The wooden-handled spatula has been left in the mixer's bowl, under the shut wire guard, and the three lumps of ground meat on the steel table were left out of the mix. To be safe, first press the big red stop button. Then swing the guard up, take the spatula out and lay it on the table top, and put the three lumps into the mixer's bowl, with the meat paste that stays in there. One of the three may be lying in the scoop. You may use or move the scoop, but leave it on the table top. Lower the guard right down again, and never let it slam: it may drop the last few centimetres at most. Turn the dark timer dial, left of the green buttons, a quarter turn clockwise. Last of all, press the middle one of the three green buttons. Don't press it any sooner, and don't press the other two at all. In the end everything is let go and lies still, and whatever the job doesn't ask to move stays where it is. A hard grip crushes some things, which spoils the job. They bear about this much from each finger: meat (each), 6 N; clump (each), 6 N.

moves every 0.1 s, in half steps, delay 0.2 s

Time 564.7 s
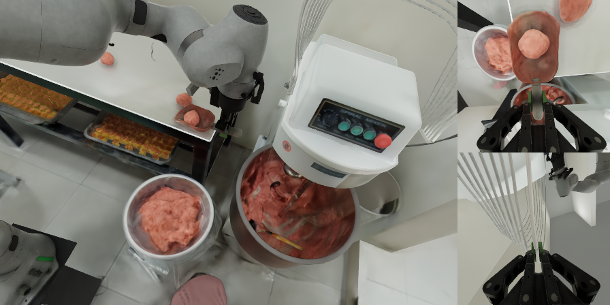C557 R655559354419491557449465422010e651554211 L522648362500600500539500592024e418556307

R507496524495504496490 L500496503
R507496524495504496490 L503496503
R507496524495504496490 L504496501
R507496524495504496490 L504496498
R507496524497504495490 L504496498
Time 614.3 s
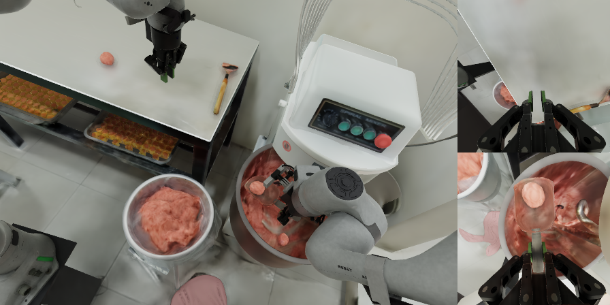C557 R579688316506598520568481571024e614547230 L471634403496600502563501578022e404551306

R538650492482476506490 L383484564495496491500
R534656500480474509490 L383482567495496491500
R532660503478478508490 L387480571496496489500
R529660509478482505490 L391478576496496489500
R532658508477494497490 L401482576496496489500
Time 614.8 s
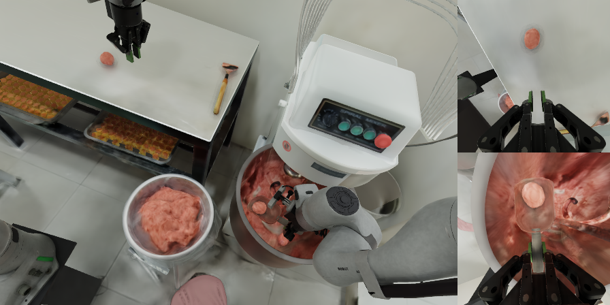C557 R587711311500599511559491580024e610553250 L443631418495600501559502581022e399551308

R536654504477502487490 L410488578496496489500
R544630497478508474490 L438510566496498489500
R549606491478510461490 L461530553496500489500
R551568488477502453490 L492548535496502489500
R556536489475492448490 L512556523498504490500
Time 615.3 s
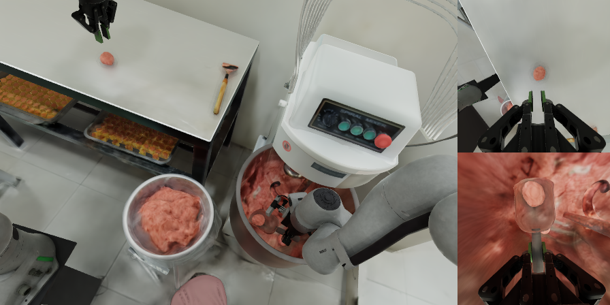C557 R594735309507600496561499579024e604566272 L422629429496600501555502584022e396552312

R559510494474482450490 L522542518500504490500
R565494497473474454490 L521528515500504490500
R568484499472468456490 L521516509500504490500
R570482500469464459490 L521508509503504490500
R571478502469462459490 L521506509503504490500
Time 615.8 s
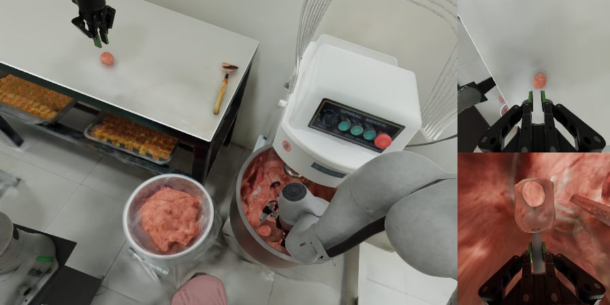C557 R602737306535592482553496585024e595571275 L421635431495600499555504584022e396554316

R571476504469462459490 L521506509503504490500
R573474506470464455490 L516508506502504491500
R575472507470466452490 L510508503
R575470513474474447490 L504508501
R574470517479480444490 L500504500
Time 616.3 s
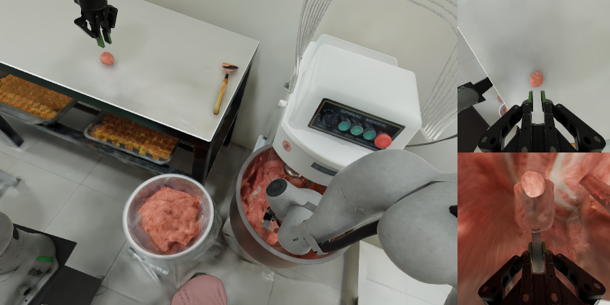C557 R613731305559577476535502594024e590572274 L423636432500600500556500583022e396554316

R564478519487488450490
R555486522493494458490
R542494519497496469490
R533496517499496479490
R525496513500496484490
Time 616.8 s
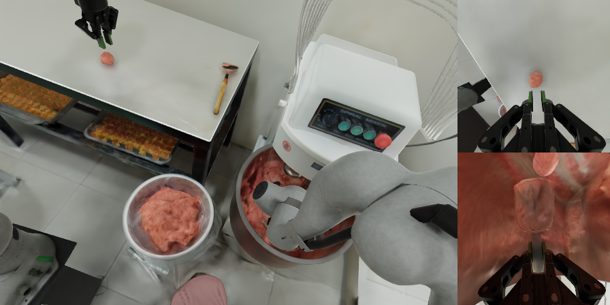C557 R620726305576560473531503595024e585577276 L424636432500600500557500582022e396554316

R522494511499494486490
R522492511500494487490
R521494509500494487490
R516498508499496489490
R511500506499498492490
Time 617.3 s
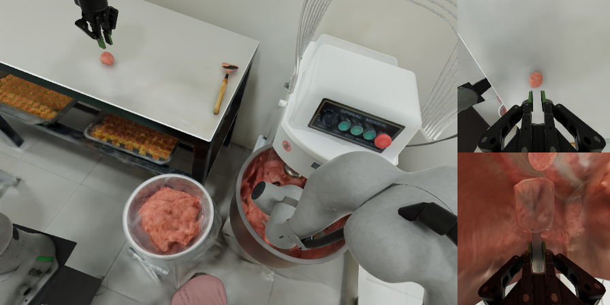C557 R622726306578557474530502595024e583579277 L424636432500600500557500582022e396554316

R505504504
R503502503
hold
hold
hold
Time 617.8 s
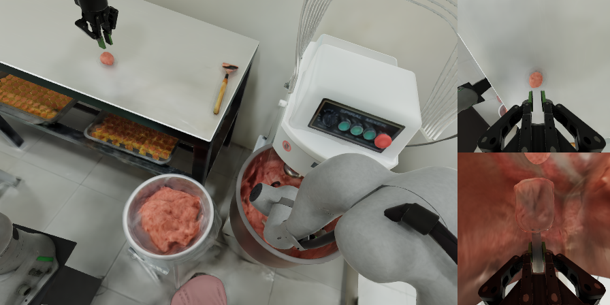C557 R624726307581553475529501596024e581580277 L424636432500600500557500582022e396554316

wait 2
R498498499
R498498499
R498498499
hold
R481478495506510505490 L479504513
R464460491514522509490 L456508528
R434428479521538515490 L429518545
R409402469526550522490 L414530561
R393384464527550527490 L430554559498498499500
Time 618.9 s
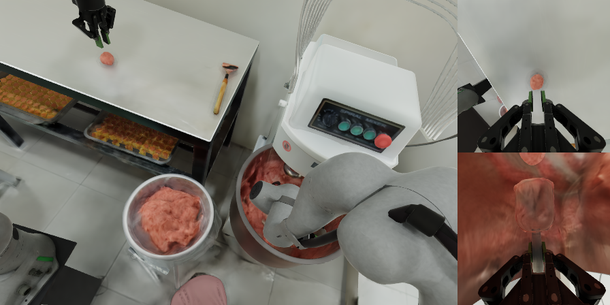C557 R621723308578556473535496593024e583577274 L419636433500600500557500582022e396554317

R388374463526546529490 L454574550
R389372465523536532490 L484580536
R391376472521524531490 L501576524
R393380485520514532490 L519558505
R393382495519506531490 L530542491
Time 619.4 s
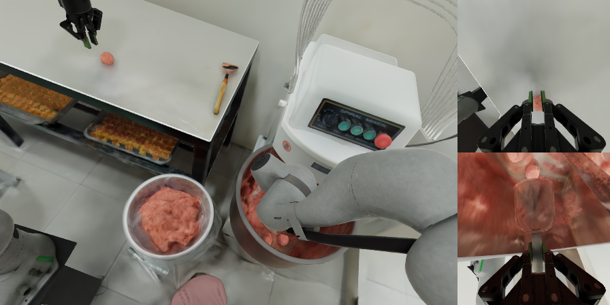C557 R601700307561572467558488581024e593561260 L409646440500600500556500583022e395557322

R394382506517502532490 L547526474
R395382514516500534490 L559514466
R396382526515502538490 L577508447500494500500
R397380537515502541490 L593502431502492501500
R397382550519502549490 L603500419502492501500
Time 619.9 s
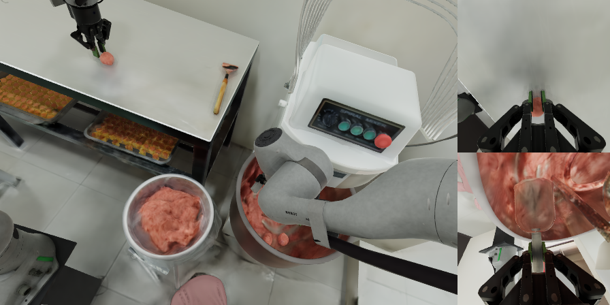C557 R583678311547585477561488578024e603551244 L416652438500600499557500582022e396557322

R397384555521502553490 L607500414502492501500
R407408556527502561490 L605502413500494503500
R420432556533504564490 L601504415500494503500
R438466550538504565490 L599504418502496504500
R453494539540504564490 L599504421502496504500
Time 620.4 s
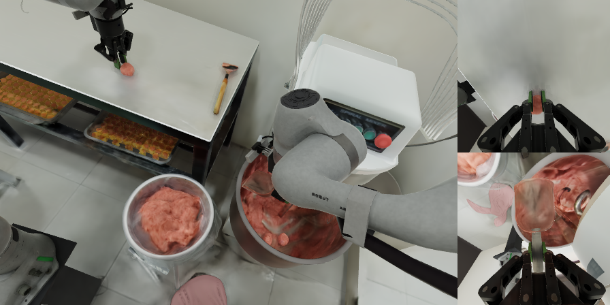C557 R566657321518598492565494576024e613547232 L438651424502600499555500584022e399554315

R456516531542502563490 L598504422
R457526530544502562490 L598504422
R452532536545502558490 L598504425503500505500
R446532544545502555490 L597504427503500505500
R445524545535500542490 L597504427503502505500
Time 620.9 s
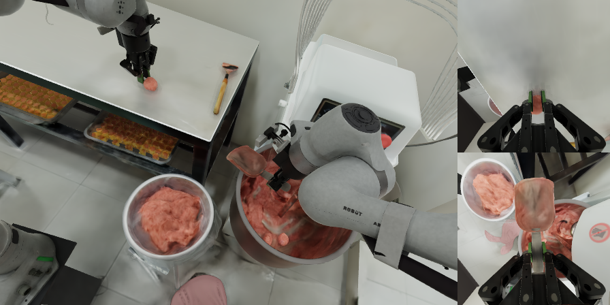C557 R557659330480596519567499574024e620546226 L459651410502600498555500584022e402552310

R448520548528500529490 L595504428503502505500
R457512550519502515490 L595504428505504507500
R467506550512504507490 L594504430505504507500
R479500545509504502490 L594506430506506505500
R487494541507504501490 L594506433506510505500
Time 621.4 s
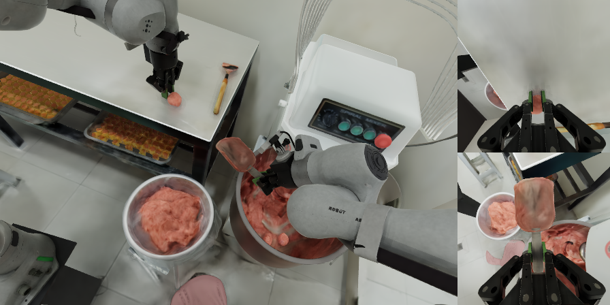C557 R548664334461586533566502575024e619547230 L480651395502600497558501582022e406552307

R494492536506504502490 L593506437506512505500
R496492530506504502490 L593508437505514507500
R497494529506502502490 L579508454505514507500
R496494527506502502490 L568508468505512507500
R495496525 L542510490505506507500
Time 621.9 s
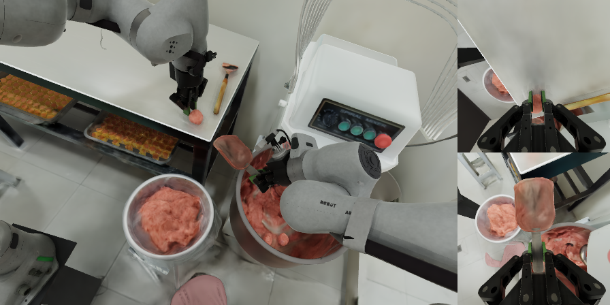C557 R547664336461586534567501574024e617547232 L498650380503600498565500576022e409552305

R496500517 L522510505505502507500
R497502510 L510510513505500507500
R499502504 L506510515505498507500
L504510514505498507500
L504510514505498507500
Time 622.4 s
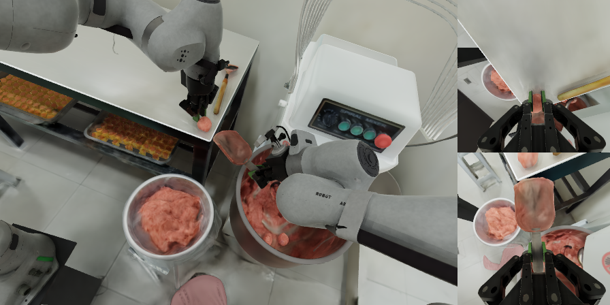C557 R546663339461585536567500574024e615547233 L502650377503600498568499574022e411553305

R503496497 L507508511
R501496496 L508506506
R501496496 L505504504
R501496496
R501496496 L496498499
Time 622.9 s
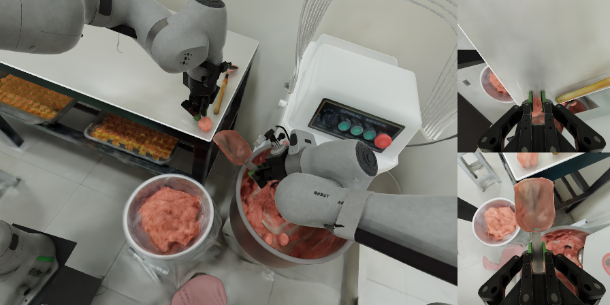C557 R546664340461585536568500574024e615547234 L503652379500600501567499574022e412553306

R501496496 L494496498
R501496496 L494494498
R501496496 L494494498
R501496496 L494496498
R501498496 L494496498
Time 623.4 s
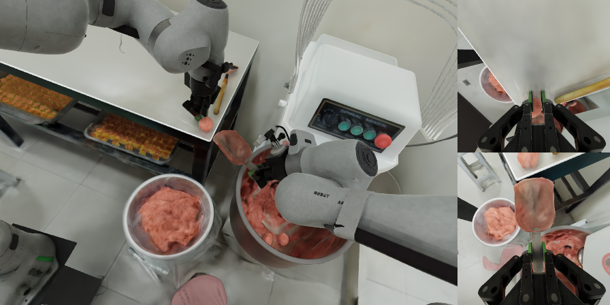C557 R546663340461585536568500574024e615547234 L504652379500600500567500574022e413554307

R501498496 L494498498
R502500494 L494498498
R502502494 L497498497
R502504494 L497498497
R502504494 L497498497
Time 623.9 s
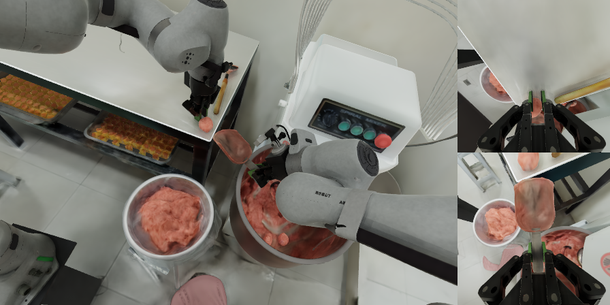C557 R546663340461585536568500574024e615547233 L503652379500600500567500574022e413554307

R501502496 L497498497
L497500497
L497500497
L497502497
L497502497
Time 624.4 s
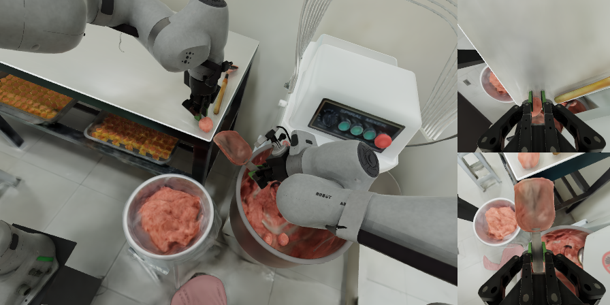C557 R547663339461585536567500574024e615547233 L503651379500600500567500574022e412554307

L497502497
hold
hold
hold
hold
hold
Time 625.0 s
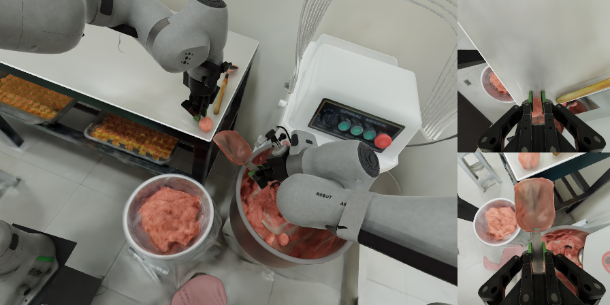C557 R546663339461585536567500574024e616547233 L503652378499600500567500574022e412553306

hold
L517502488
L532502474
L547502461498502499500
L558504452
L561506451
L564508454
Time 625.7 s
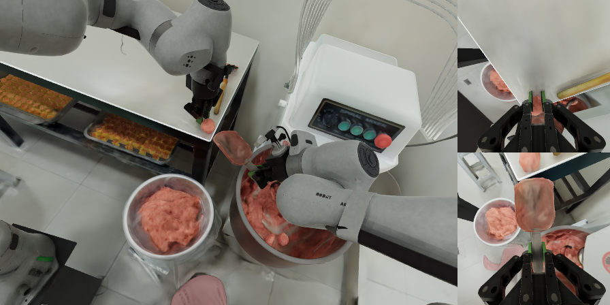C557 R546663339461585536567500574024e616547233 L506651374500600500568500574022e413553305

L562508463
L561510467
R501498506 L561512473
R501496506 L560514474
R501496506 L550514487
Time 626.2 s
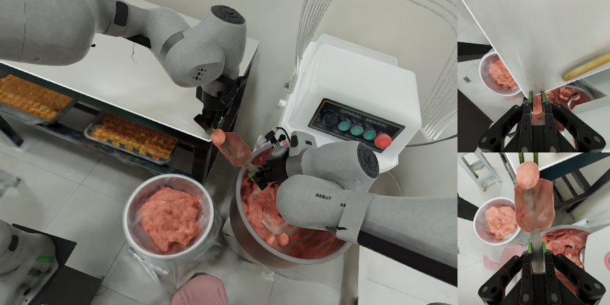C557 R546664338461585535567500574024e616547233 L514651365500600500568500573022e414554304

R501496506 L538514495
R501496506 L530512501
R501496506 L526510506
R498496506 L525508505
R498496506 L525508505
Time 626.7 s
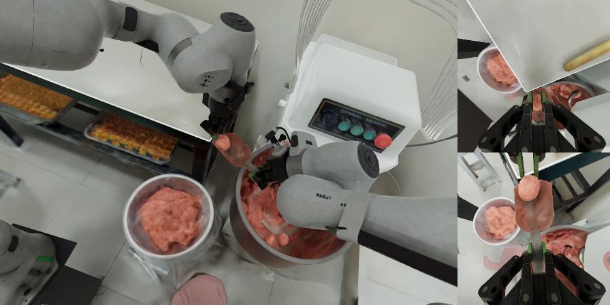C557 R547664338461585535567500574024e616547233 L517652362500600500568500573022e416554305

R497498503 L522510505
L515508504
L507504504
hold
R497502497 L496496502
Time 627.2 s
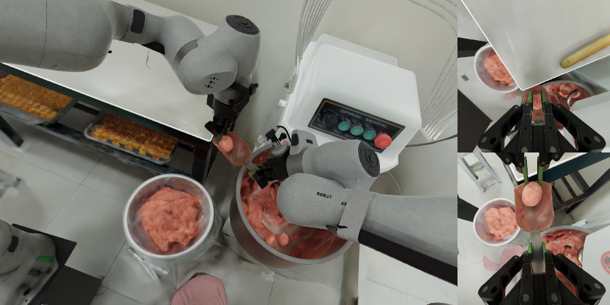C557 R547663339461585536568500574024e616547233 L520653363500600499568500573022e418556306

R497502497 L494494501
R497502497 L493496499
R497502497 L493496499
R497502497 L494496498
R497502497 L496496499
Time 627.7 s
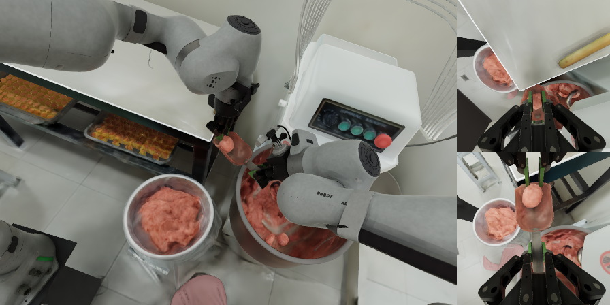C557 R547663339461585536568500574024e616547233 L520653363500600499568500574022e419556307

R498502499 L496496499
L496496499
L496496499
L493476502
L491454505
R513506487498502496490 L467442527
R526508475497502495490 L445440548
R551522457488506483490 L416446576
R571532439480508473490 L394454594
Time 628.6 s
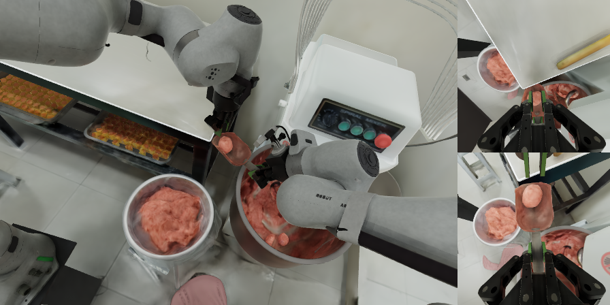C557 R547663339462585536567499574024e616547232 L517646366499600501567500574022e416555305

R583540431474514466490 L379458597497510497500
R586544431474518463490 L371462588498516496500
R590554432478526464490 L364462564499528494500
R590566432484530463490 L359460542501540493500
R593580431491530470490 L353458524501548493500
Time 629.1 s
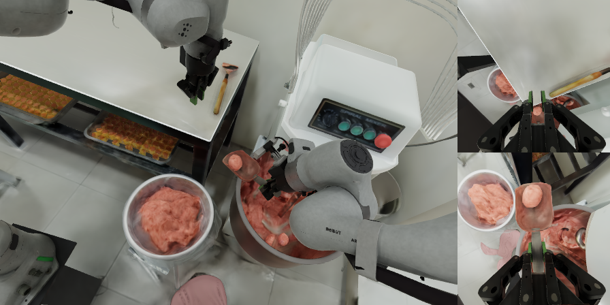C557 R559672329485596524572494569024e616546229 L494636387497600504571499571022e408551303

R593588431495530475490 L348456518504552493500
R588602440497512482490 L355460513504550493500
R581614452497496485490 L365464513505548491500
R563624474492476491490 L400476505503538490500
R548634485487464494490 L429486501500532490500
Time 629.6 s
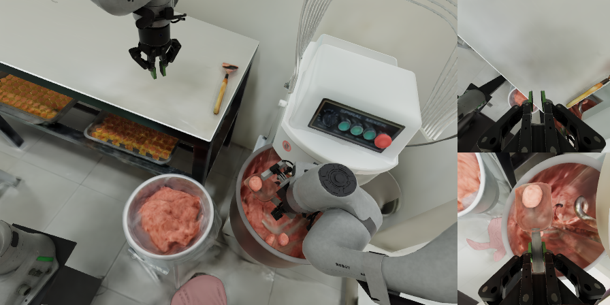C557 R576687318506598521578482560024e614547231 L465626396498600509589498546022e398548294

R535644498482464500490 L468500495500520490500
R532650505479466501490 L494508492499512492500
R532654511479484501490 L509514492499508492500
R531656515479500501490 L514514493498506490500
R538652511481514498490 L515512494498506490500
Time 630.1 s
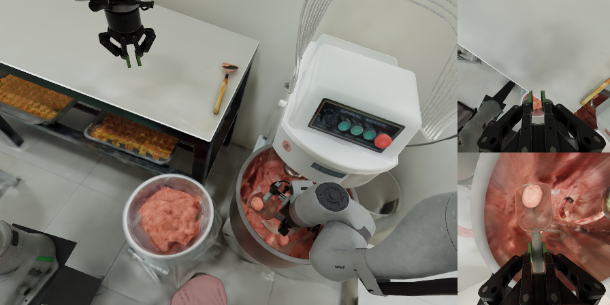C557 R584710314506599512565487575024e608553250 L454623397499600510593497536022e393546288

R545648506481522495490 L514510496500506490500
R555620499482516488490 L510508498501504493500
R559594494482508480490 L504506498
R560554493485490474490
R562522491487476469490
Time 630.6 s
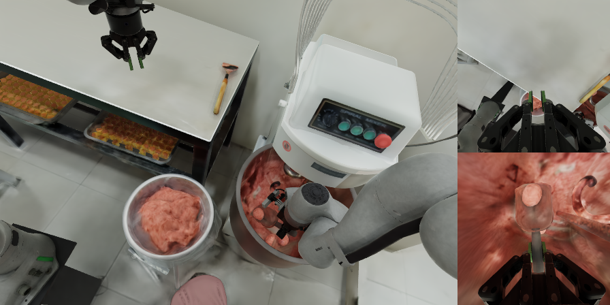C557 R594734314513599499570492571024e601565271 L456625397503600509594495534022e393546288

R557498490488464467490 L501496498
R554484488487460466490
R554478485484458466490
R555474486482458465490
R555470486481460463490
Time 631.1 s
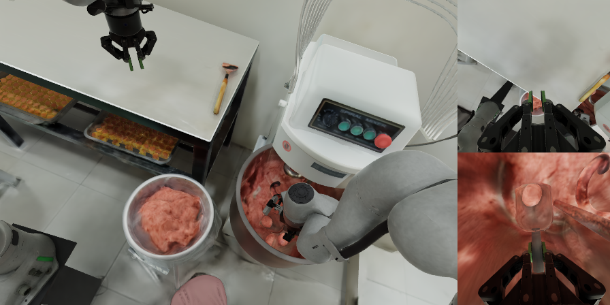C557 R604735314534594496552485584024e595569274 L456624396503599510594494533022e392546287

R554468488479460462490
R553468489478464461490
R552468491476466460490
R552470491476468457490
R552476491474470456490
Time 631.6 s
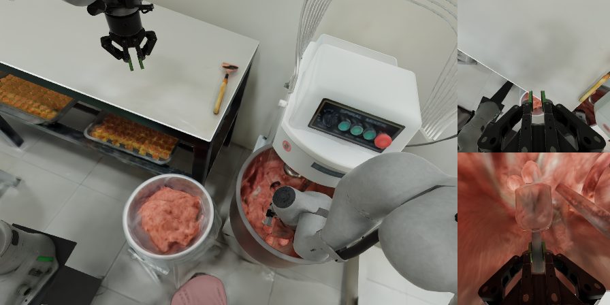C557 R614730313557582496528485595024e590570271 L456624396503599510594494533022e392546287

R550484489474474456490
R549492491476478454490
R542500493478482461490
R534506494481486466490
R524510493485490477490
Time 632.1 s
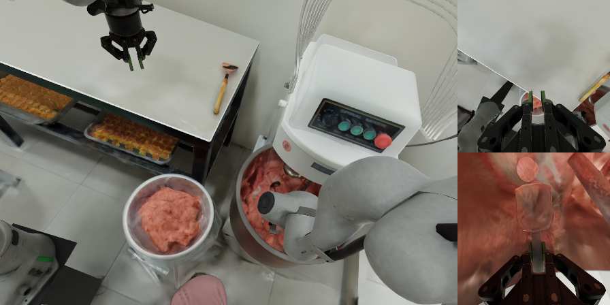C557 R622724312577563497510492599024e584572270 L456624396503599510594494533022e392546287

R518510494487494487490
R515508491491496492490
R512504489491498495490
R512504489493498496490
R510504488493498496490
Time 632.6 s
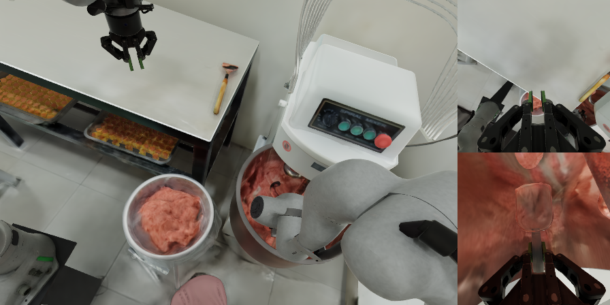C557 R623725313582557498507494600024e580577272 L456624396503599510594494533022e392546287

R510504488494500498490
R507506488
R505504491
R502502494
hold
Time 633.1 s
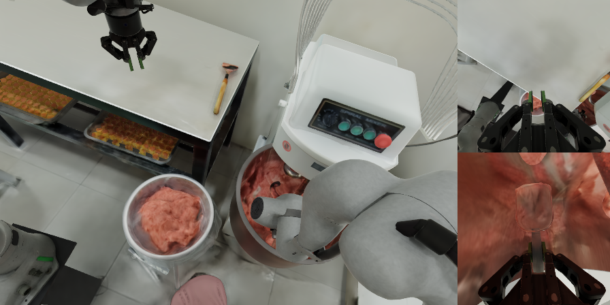C557 R625725312583555497505497600024e579577272 L456625396503599510594494533022e392546287

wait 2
R481482495506510505490
R464464494514522509490
R441442493524536515490
R425420493534548518490
R414406491540554520490
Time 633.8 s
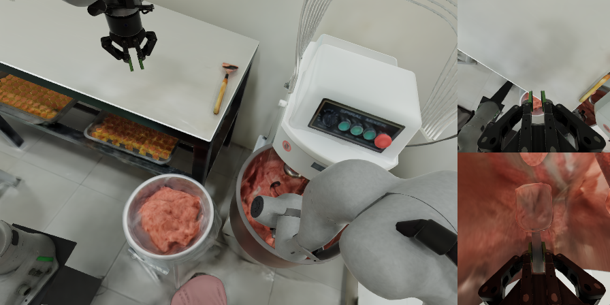C557 R623724311582557492513494599024e581575271 L456625396503600509594494534022e393546287

R411400489543556520490
R402392487541552523490
R396386484539548525490
R388382488531534525490
R384376490524520528490
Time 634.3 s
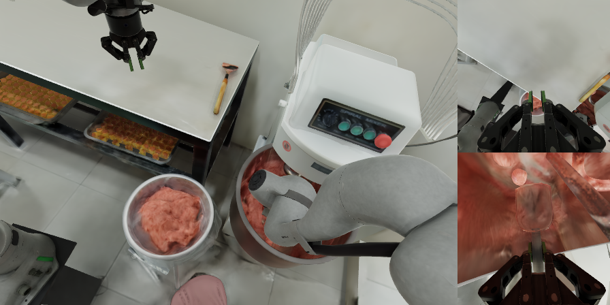C557 R606707312569570483546476586024e589563261 L456625396503600509594494534022e393546287

R385376498517508530490
R387376505513502531490
R391374519510500535490
R394372532511500537490
R398370543511504543490
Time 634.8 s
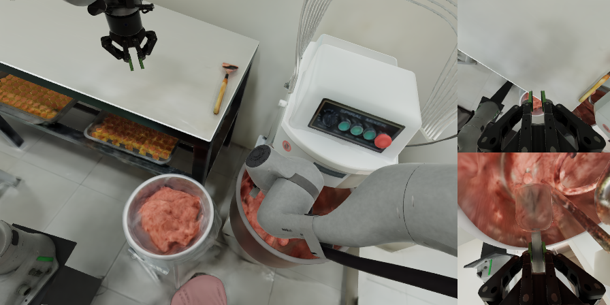C557 R585686314554583487555476580024e599553247 L456624396503599510594494534022e393546287

R399368547512506546490
R405364549516508552490
R410362550521508556490
R414364554527508561490
R416366555532506565490
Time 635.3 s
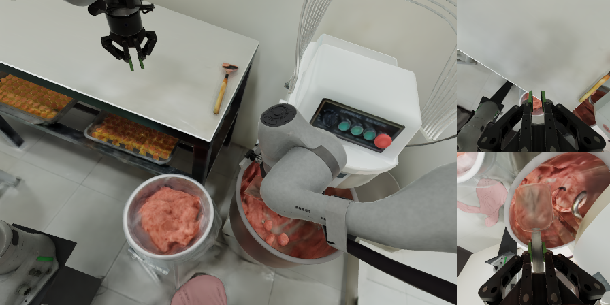C557 R566663322528596494562487577024e609548236 L456625396503599510594494534022e393546287

R409376563533506564490
R404388569533506561490
R395414580527504548490
R387436591524504538490
R378460604515502526490
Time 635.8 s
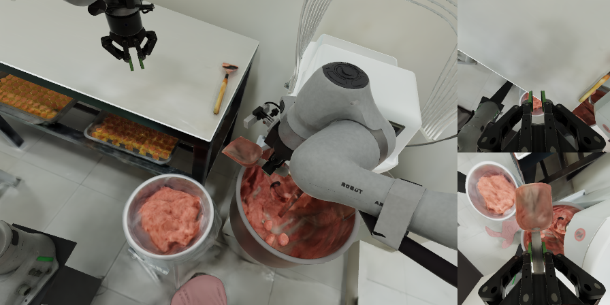C557 R549641334491599512568497574024e616547229 L456625396503599510594494534022e393546287

R365474620510502519490
R358494632507502511490
R353510641505502507490
R360528636
R369538625
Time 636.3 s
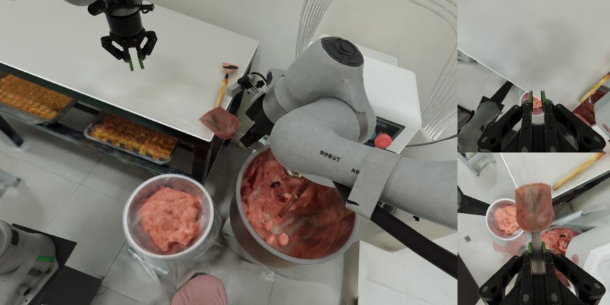C557 R530636350480596519568500573024e607549238 L456625396503600509594494534022e393546287

R397544599
R419544576
R445534551
R464524535
R475508524
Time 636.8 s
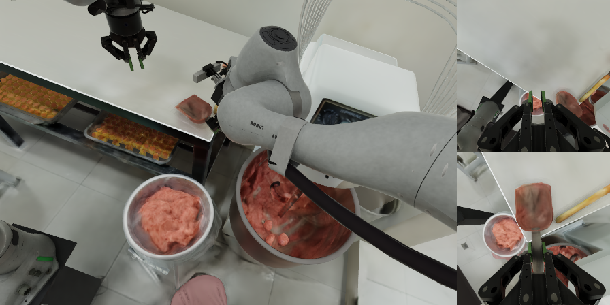C557 R514646365481596519568499573024e592557253 L456625396503600509594494534022e393546287

R482500516
R484498513
R484498513
R484498513
R484498513
R486498514
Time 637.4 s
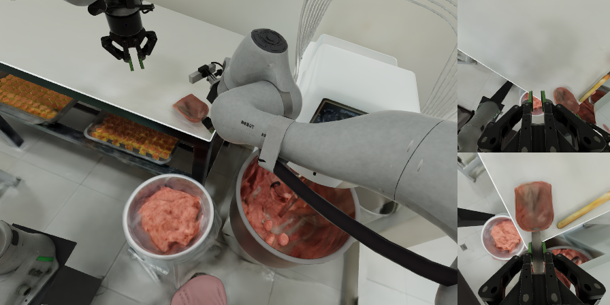C557 R513647366480596519568499573024e589559255 L456625396503600509594494534022e393546287

R489498514
R492498509
R496498505
hold
hold
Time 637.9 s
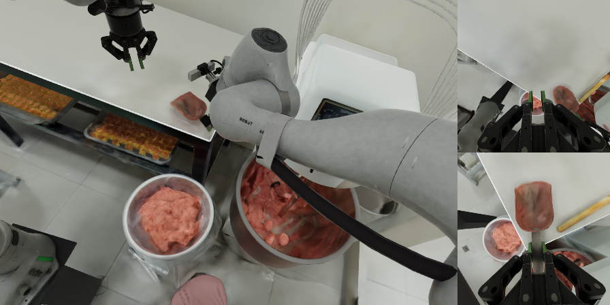C557 R511647368478596520569500573024e589560256 L456625396503600509594494534022e393546287

hold
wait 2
R501500498498500499514
R501500498498500499514
R501500498498500499514
R503500497498500499508
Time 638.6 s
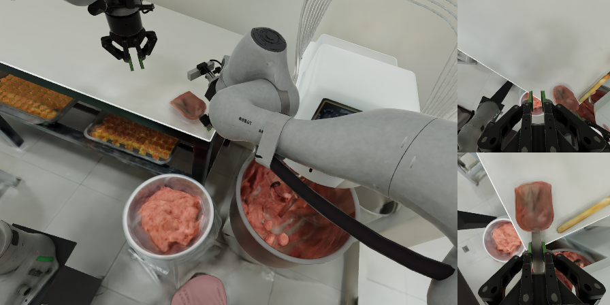C557 R511647368478595520569500573030e589560256 L456625396503600509594494534022e393546287

R504504495
R504504495
R504504495
R504504495
R503504497
hold
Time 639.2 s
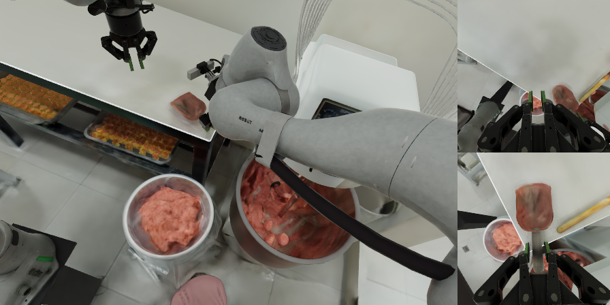C557 R511647368478596520569500573038e589560256 L456625396503600509594494534022e393546287

hold
R501484498
R501466498
R508438494500504500500
R516416490500508500500
R536388475499520502500
